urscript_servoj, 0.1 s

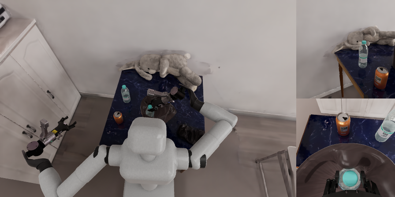R joints 89 46 -91 -101 60 34 43, 398 7 216, 0 70 -72, 100 0 0, 46. L joints 65 44 -69 -89 -57 2 -71, 256 546 236, 85 -44 -28, -46 -89 -1, 71. Camera -195 -17 1263, 54 3 -84, 5 -100 -1
servoj([1.5533, 0.8014, -1.5918, -1.7670, 1.0445, 0.5990, 0.7466]) # right
rq_move(89) # right
servoj([1.1421, 0.7595, -1.2116, -1.5525, -0.9976, 0.0288, -1.2306]) # left
rq_move(0) # left

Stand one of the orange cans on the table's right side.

servoj([1.5545, 0.7986, -1.5928, -1.7627, 1.0432, 0.5987, 0.7487]) # right
rq_move(70) # right
